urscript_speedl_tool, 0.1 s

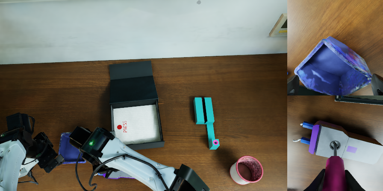R -118 825 169, 2 100 -1, 98 -2 18, 21. L -330 846 217, 18 97 15, -69 1 73, 78. Camera 941, -1 88 47, 100 1 0

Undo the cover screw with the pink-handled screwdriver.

speedl(in_tool([0.000, -0.002, -0.004, -0.02, 0.02, -1.91]), a=5) # right
rq_move(237) # right
speedl(in_tool([0.000, 0.000, 0.000, 0.00, 0.00, 0.00]), a=5) # left
rq_move(62) # left
